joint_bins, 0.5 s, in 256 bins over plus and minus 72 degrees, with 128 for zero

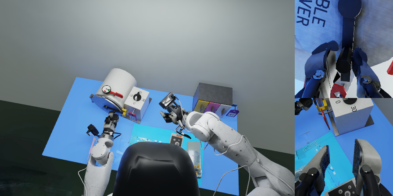R joints -12 -36 25 -115 -10 8 49, 481 -62 303, 53 63 -57, 77 -64 0, 32. L joints 90 -91 -85 -102 -15 14 5, 526 212 128, 98 -4 -21, 21 24 95, 18. Camera 64 4 1167, 48 2 -87, 5 -100 1

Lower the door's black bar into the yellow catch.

128 128 128 128 128 128 128 68 126 124 129 129 129 129 133 24
